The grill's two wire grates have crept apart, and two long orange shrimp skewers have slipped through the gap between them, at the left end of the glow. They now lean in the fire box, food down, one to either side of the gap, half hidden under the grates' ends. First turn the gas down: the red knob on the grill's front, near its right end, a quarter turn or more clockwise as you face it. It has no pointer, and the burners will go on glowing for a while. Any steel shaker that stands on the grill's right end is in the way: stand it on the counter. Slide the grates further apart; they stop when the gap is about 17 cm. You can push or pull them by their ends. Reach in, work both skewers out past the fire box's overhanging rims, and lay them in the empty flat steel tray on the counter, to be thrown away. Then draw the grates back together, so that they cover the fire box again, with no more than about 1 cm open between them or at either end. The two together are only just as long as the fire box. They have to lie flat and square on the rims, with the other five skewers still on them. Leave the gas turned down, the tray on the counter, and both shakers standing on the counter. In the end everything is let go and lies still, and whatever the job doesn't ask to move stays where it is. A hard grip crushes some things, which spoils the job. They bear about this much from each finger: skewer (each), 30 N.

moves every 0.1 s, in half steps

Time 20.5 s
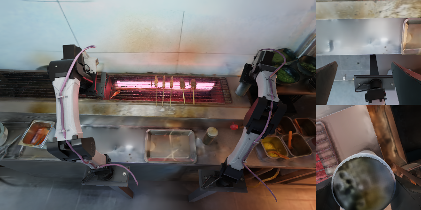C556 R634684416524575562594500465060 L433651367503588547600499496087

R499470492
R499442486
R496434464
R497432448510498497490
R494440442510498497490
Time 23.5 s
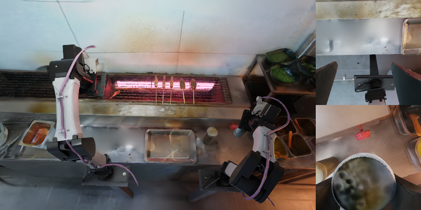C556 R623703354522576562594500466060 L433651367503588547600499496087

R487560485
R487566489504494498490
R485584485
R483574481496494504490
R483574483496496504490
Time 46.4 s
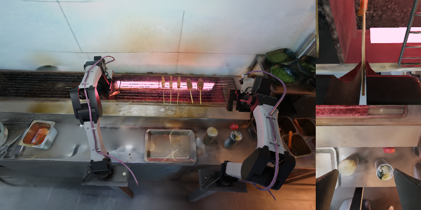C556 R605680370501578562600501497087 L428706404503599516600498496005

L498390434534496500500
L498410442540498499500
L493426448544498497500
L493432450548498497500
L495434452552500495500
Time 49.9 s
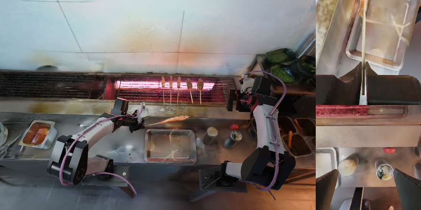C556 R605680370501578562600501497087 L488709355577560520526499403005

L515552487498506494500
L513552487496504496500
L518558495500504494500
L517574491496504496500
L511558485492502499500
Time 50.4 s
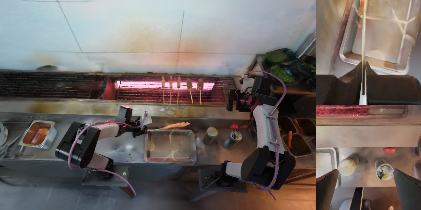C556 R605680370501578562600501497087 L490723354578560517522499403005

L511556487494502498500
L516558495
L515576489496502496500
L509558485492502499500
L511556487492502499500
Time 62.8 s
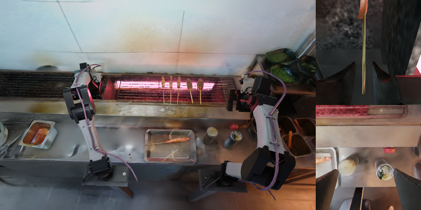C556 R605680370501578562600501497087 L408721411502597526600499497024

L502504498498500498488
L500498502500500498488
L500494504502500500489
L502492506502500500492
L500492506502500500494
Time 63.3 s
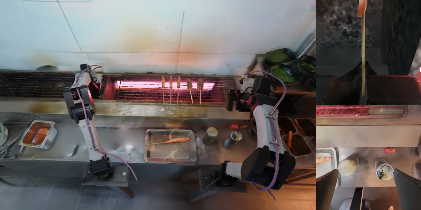C556 R605680370501578562600501497087 L408722410502597524600499497005

L500490504502500500495
L500492504
L500492506
L499480514500500500504
L499470522
L498466530498500502500
L500468530
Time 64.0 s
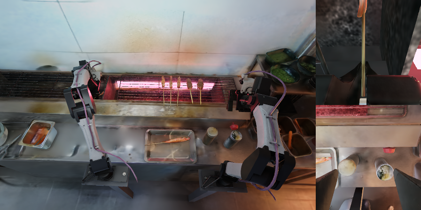C556 R605680370501578562600501497087 L407717412503598522600498496004

L502464526498500502500
L501454520
L500444500
L497440482504498504500
L497430450508496503500
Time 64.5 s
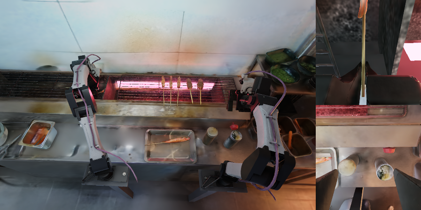C556 R605680370501578562600501497087 L408711413504598519600497496004

L495408426514496503500
L493392418522496505500
L487392421528496504500
L489412427536498502500
L494432434540500499500
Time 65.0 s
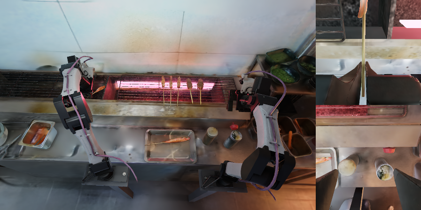C556 R605680370501578562600501497087 L407694397502594533600499499004

L498440438544502499500
L502442440546502497500
L506442441548504497500
L506444443550504497500
L513448445548506497500
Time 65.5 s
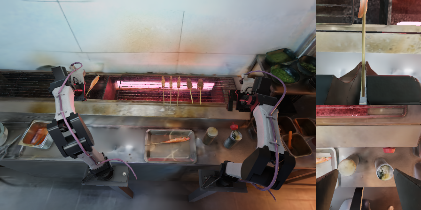C556 R605680370501578562600501497087 L406684385501579562600499500004

L517452445546508497500
L539464447538518496500
L559474450530528494500
L580490459520538495500
L588498464514544497500
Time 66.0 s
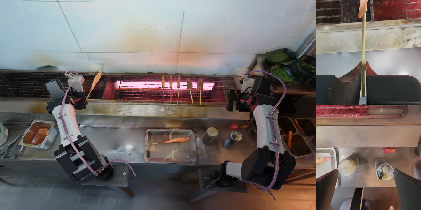C556 R605680370501578562600501497087 L413678376511565575599497488005

L576504469508538497500
L580506469508540499500
L586506466508542499500
L580506469508538499500
L580504469508538499500
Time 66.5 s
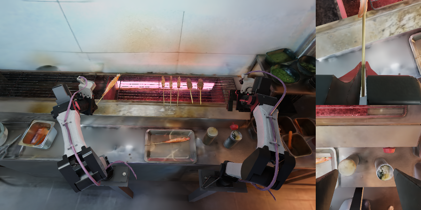C556 R605680370501578562600501497087 L427679370529563572594496465005

L584508467506540500500
L576508469506536500500
L576508467506538500500
L582510463506540498500
L574510467506536498500
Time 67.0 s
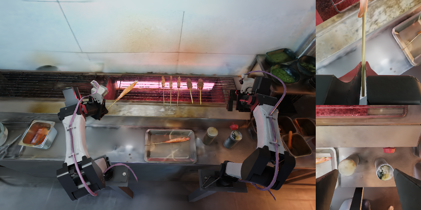C556 R605680370501578562600501497087 L442680364546562564583496444005

L576508467506536498500
L582510463504538498500
L574512463504534496500
L574512461504534496500
L578514459504536496500
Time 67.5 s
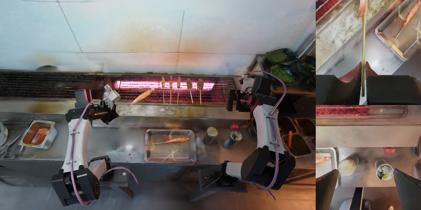C556 R605680370501578562600501497087 L457681358560561552568497426005

L570512461502534496500
L572512461502534496500
L576512461502536496500
L568512464502532496500
L566514466504530496500
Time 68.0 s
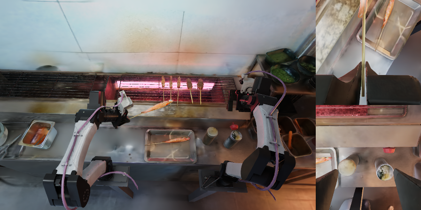C556 R605680370501578562600501497087 L470682352570560537549497413005

L572520463502532496500
L560520464500524496500
L550538469498520498500
L546556471498518498500
L534554474496512500500
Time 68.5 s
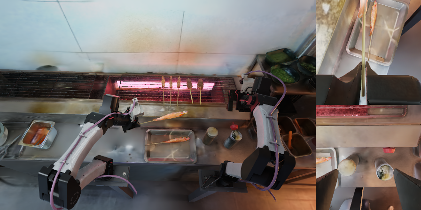C556 R605680370501578562600501497087 L484688347578558523528500404005

L523566477494506500500
L517578485494504500500
L515588481492504503500
L513594481492502503500
L511594483494500502500
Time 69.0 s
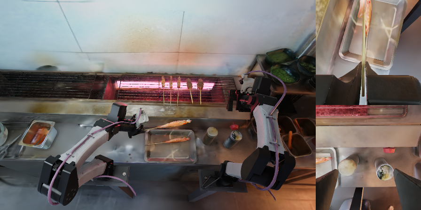C556 R605680370501578562600501497087 L489702346580557519523501403005

L507598482492500503500
L503576480490498503500
L503574480492498503500
L507578484
L505596480492500503500
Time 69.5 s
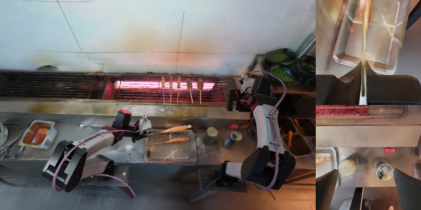C556 R605680370501578562600501497087 L492717345580557519522501402005

L498578476488500505500
L498574476490500505500
L505574482
L504592476492500505500
L494576468488498507500
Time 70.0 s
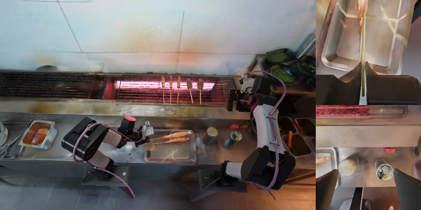C556 R605680370501578562600501497087 L494733344580558516520500402005

L496574472490498505500
L501574480496500502500
L498588474490500505500
L494570468488500507500
L496556474490498505500
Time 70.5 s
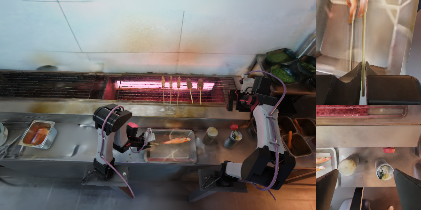C556 R605680370501578562600501497087 L495748342579559515519499402005

L501542486
L499542486
L501534492496498502500
L504526496
L504518498
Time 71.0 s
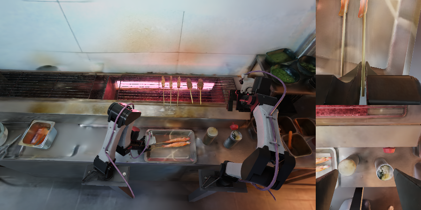C556 R605680370501578562600501497087 L496756341579560513518498402005

L502516496
L502514496
L502514494
L502514496500500500500
L502510496
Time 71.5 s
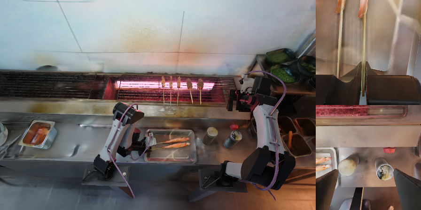C556 R605680370501578562600501497087 L496760340579560513518497402005

L500502496
L502496498
L502494498
L502494498
L500494498
L500496496
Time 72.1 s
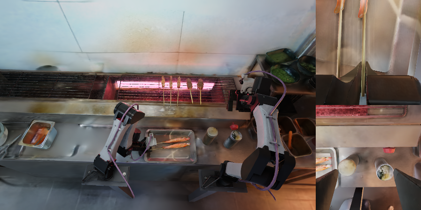C556 R605680370501578562600501497087 L496760341579560513518498402005

hold
hold
hold
hold
hold
hold
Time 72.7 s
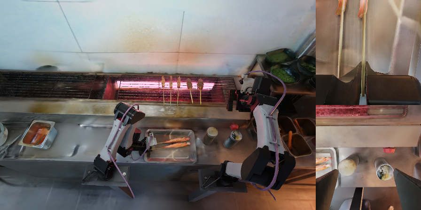C556 R605680370501578562600501497087 L497760341579560514518498402005

L498500498500500500520
L498500498500500500520
L498500498498500500513
L498502496
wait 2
L496472498
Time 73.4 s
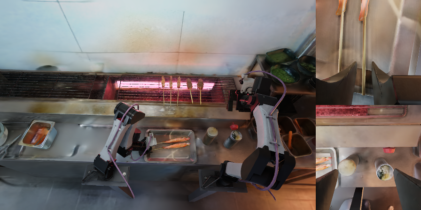C556 R605680370501578562600501497087 L496760340579560513518497402023

L492442499
L499408508506500496500
L507422522511500491500
L499426522510498493500
L487430515502494498500
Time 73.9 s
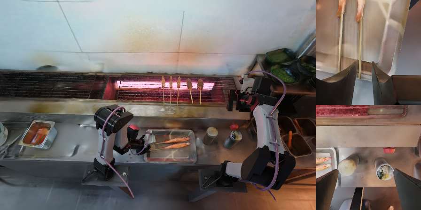C556 R605680370501578562600501497087 L494749338577563511519493402023

L490418525506494494500
L482418539505482492500
L467426540498472494500
L478444537502478494500
L477442542500474494500
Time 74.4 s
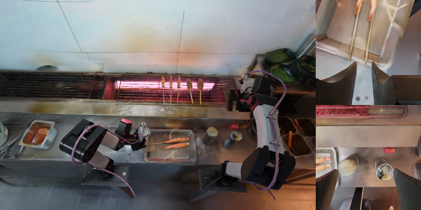C556 R605680370501578562600501497087 L487735340575564519533489406023

L465440540492468497500
L475442546500472496500
L476432560504470494500
L463434554496464496500
L471442550500472498500
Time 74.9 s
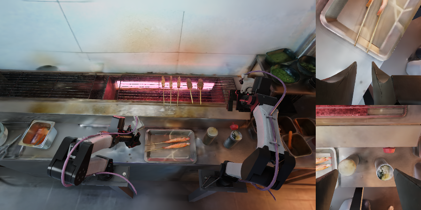C556 R605680370501578562600501497087 L479727343570566527552479417023

L470434556502470498500
L457432553496464500500
L465442548500470500500
L463434554502468500500
L453432549496464500500
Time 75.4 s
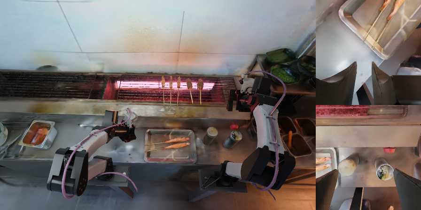C556 R605680370501578562600501497087 L472719348563569534567473431023

L461440547500470500500
L459432553502468502500
L451430547494464502500
L459440545500470502500
L455436549502468502500
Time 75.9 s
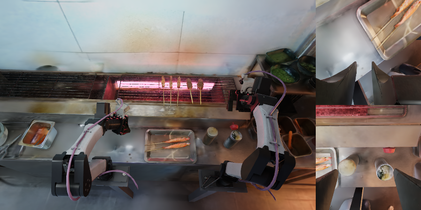C556 R605680370501578562600501497087 L464710353555572541580469449023

L447434542494464502500
L457440541498470504500
L453438545498468504500
L444440538490462503500
L433434548488454503500
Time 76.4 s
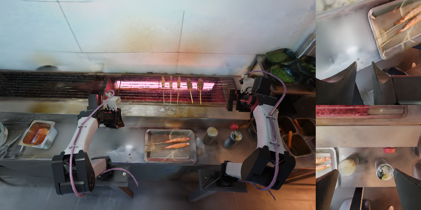C556 R605680370501578562600501497087 L455701358545577545589465470023

L429434555490452503500
L429444555490452501500
L429450553490450499500
L431458553490450497500
L431462553490450495500
